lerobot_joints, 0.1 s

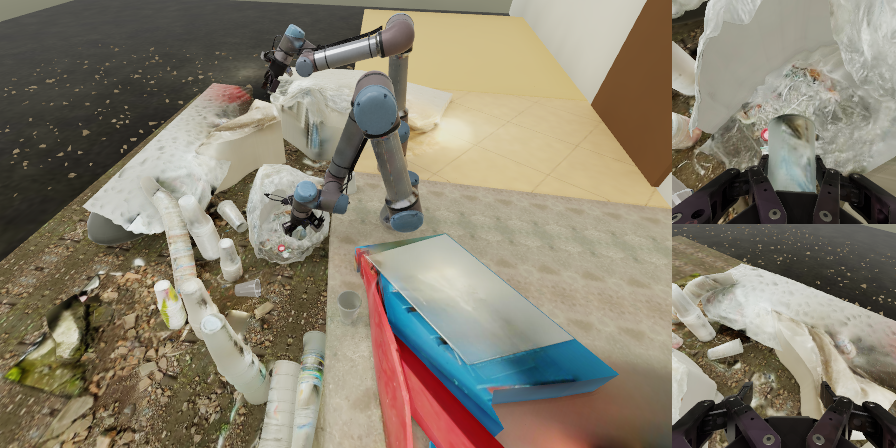R joints -93 -95 -101 -41 100 157, 631 -315 494, 54 15 -83, 38 -92 8, 87. L joints 91 -71 142 -175 -106 -127, 421 256 150, 22 -26 -94, -80 -59 -2, 61. Camera 192 1258 1171, 5 -72 -69, -100 -6 0
{"right_j1.pos": -93.4, "right_j2.pos": -94.8, "right_j3.pos": -101.0, "right_j4.pos": -41.3, "right_j5.pos": 100.3, "right_j6.pos": 156.7, "right_grip.pos": 100, "left_j1.pos": 90.6, "left_j2.pos": -70.5, "left_j3.pos": 141.9, "left_j4.pos": -174.6, "left_j5.pos": -106.1, "left_j6.pos": -126.7, "left_grip.pos": 69}

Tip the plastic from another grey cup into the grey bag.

{"right_j1.pos": -93.4, "right_j2.pos": -94.8, "right_j3.pos": -101.0, "right_j4.pos": -41.3, "right_j5.pos": 100.3, "right_j6.pos": 156.7, "right_grip.pos": 100, "left_j1.pos": 86.6, "left_j2.pos": -71.9, "left_j3.pos": 140.3, "left_j4.pos": -168.6, "left_j5.pos": -100.5, "left_j6.pos": -129.7, "left_grip.pos": 23}
